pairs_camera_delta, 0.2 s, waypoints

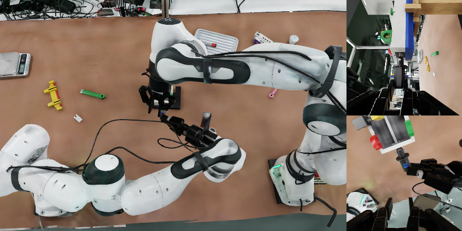R -69 -15 998, -17 74 65, 93 34 -15, 35. L -36 14 1088, -86 -46 22, 1 41 91, 22. Camera 1221, 0 -43 -90

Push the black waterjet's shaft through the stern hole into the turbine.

R: position x=+0 y=+0 z=+0 grip=+1 | L: position x=+0 y=-3 z=+2 rotation rx=+0.1 ry=+0.2 rz=-0.1 grip=-21
